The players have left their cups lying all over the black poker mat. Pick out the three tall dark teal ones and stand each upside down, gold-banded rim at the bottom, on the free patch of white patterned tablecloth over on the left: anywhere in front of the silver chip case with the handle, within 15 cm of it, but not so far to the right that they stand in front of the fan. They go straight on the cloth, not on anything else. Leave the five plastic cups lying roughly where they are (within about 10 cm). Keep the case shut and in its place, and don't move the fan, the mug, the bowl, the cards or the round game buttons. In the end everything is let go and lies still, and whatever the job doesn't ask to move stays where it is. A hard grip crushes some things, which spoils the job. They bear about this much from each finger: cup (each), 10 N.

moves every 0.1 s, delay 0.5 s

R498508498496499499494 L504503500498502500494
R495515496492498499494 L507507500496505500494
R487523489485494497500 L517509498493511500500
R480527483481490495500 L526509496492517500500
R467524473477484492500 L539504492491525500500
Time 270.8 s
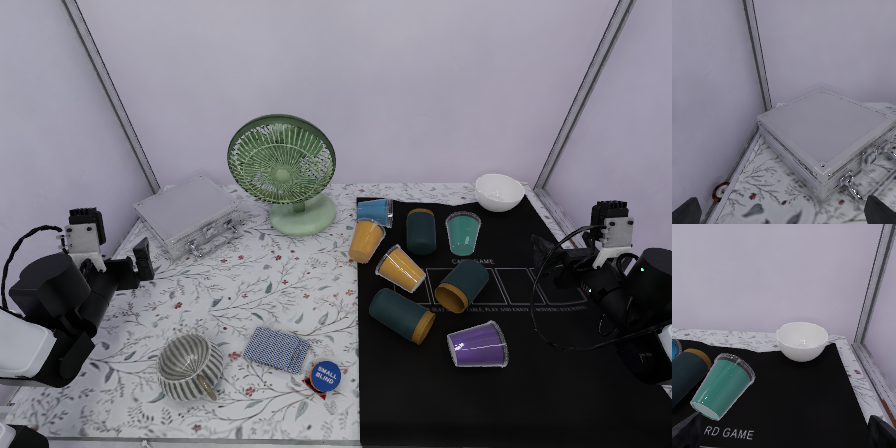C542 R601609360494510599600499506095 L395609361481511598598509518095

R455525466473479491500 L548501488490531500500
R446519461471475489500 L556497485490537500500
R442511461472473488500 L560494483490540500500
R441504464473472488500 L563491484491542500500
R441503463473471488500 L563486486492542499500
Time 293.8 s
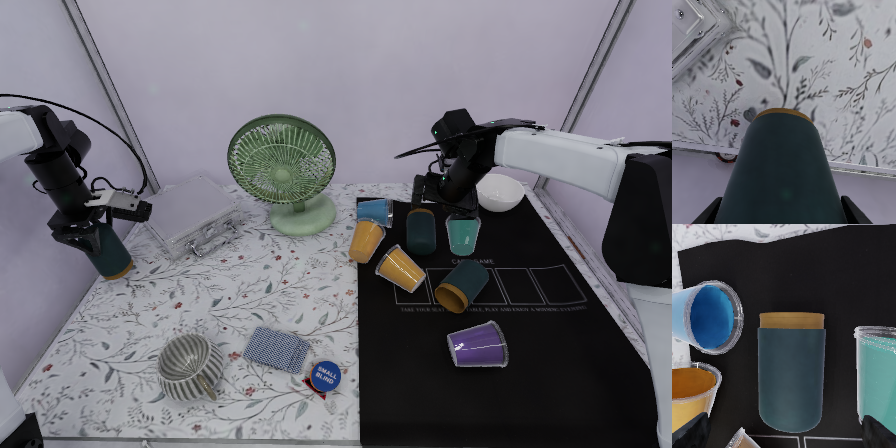C542 R552621392486591539597521486089 L379618369500600498516498401066

R500499501501500499492 L500498503
R501500502501501499492 L500499504502500500500
R501505503500501497494 L500503505
R502510505500501495500 L499508506503500500500
R500519510499501494500 L499514507
R498527515498501493500 L500520506
R496535520498500494500 L500521505
R495539521498500494500 L500522504501500500500
R495538520498500496500 L501518503
R495535521 L501513504
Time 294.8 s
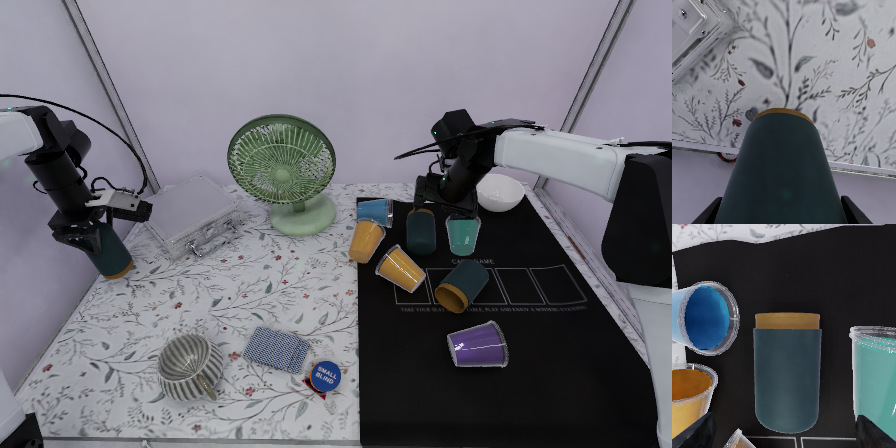C542 R552622392488591539597519485082 L379619369500600499516499401066

R497527517 L500510503501500500500
R498522512 L500507503
R498513507 L500504504
R498507507 L500504503
R497503508503499499500 L500503503
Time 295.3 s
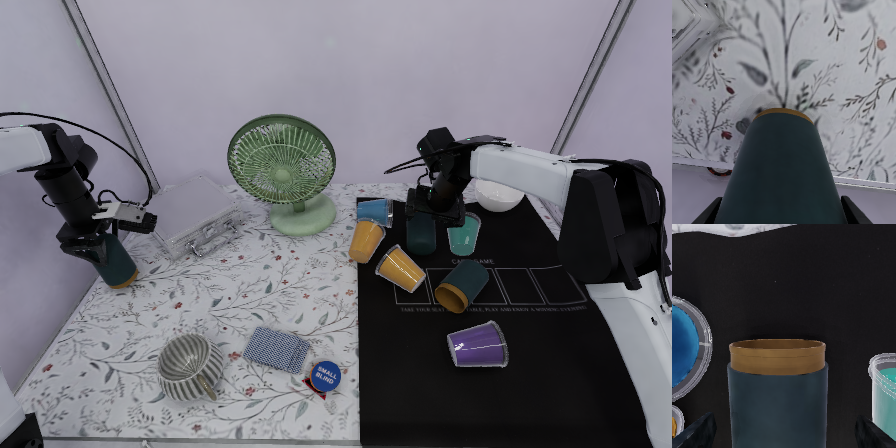C542 R551635399493593536598514483082 L379626368500600498516498401066

R497502508503499499500 L500503502
R497502508 L501503502
R497502508 L501503501
R497502508 L500503501
R498502506 L500503500
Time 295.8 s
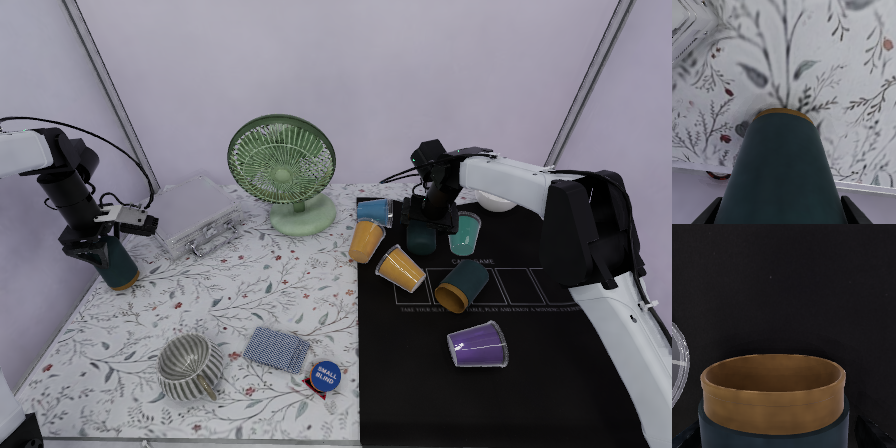C542 R551642401494594534598512483082 L379627368500600499516499401066

R499501505 L500502500
R499499503 L501502500
R499498502 L500502500
R499498501 L500502499
L500502499
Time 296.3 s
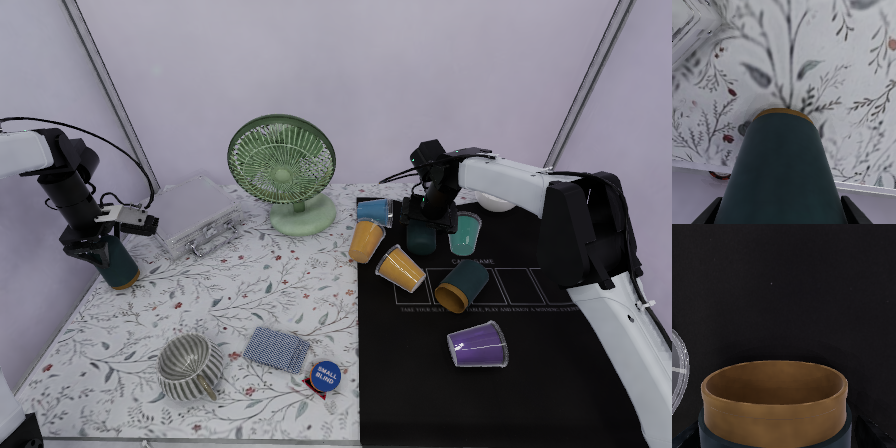C542 R551643402495594535598512482082 L379627369500600500516500401066

L501502500
L501502500
L500502500
hold
hold
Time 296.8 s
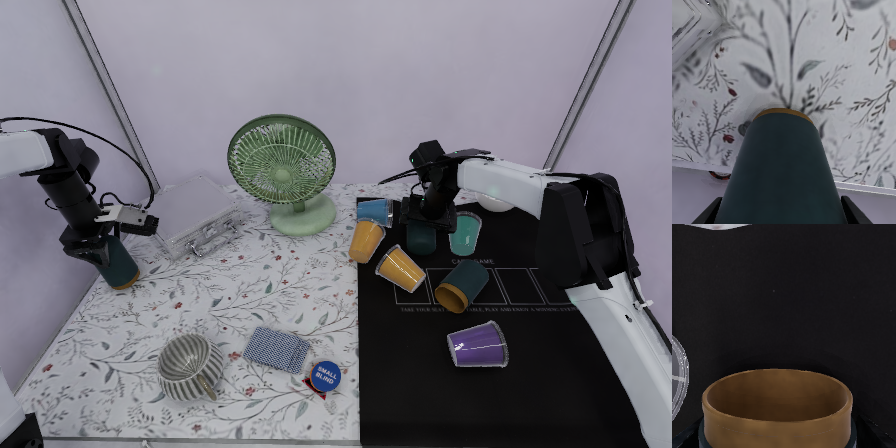C542 R551643403495593536598512483082 L379627369500600500516500401066

hold
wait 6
R500499500500500500484 L501499500500500500524
R500499500500500500484 L501499500500500500524
R500499500500500500489 L500499500500500500516
hold
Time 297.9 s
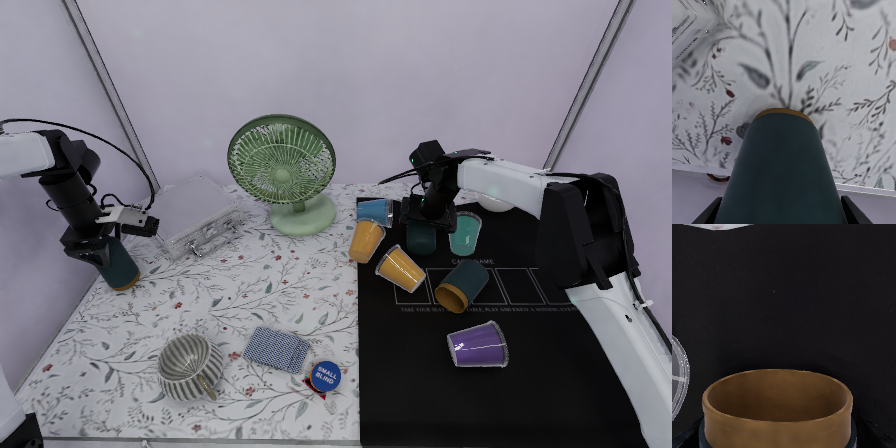C542 R551643403495593536598512483082 L379628369500600499516499401066

hold
hold
hold
hold
hold
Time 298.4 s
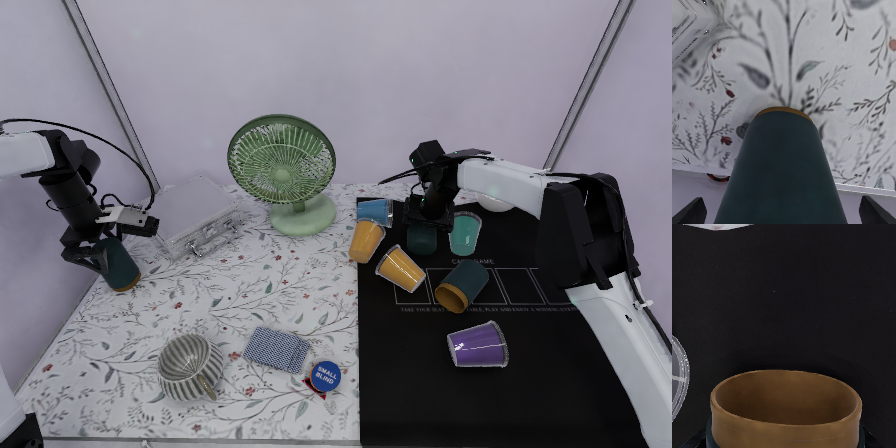C542 R551643403495593536598512483067 L379628369500600499516499401089

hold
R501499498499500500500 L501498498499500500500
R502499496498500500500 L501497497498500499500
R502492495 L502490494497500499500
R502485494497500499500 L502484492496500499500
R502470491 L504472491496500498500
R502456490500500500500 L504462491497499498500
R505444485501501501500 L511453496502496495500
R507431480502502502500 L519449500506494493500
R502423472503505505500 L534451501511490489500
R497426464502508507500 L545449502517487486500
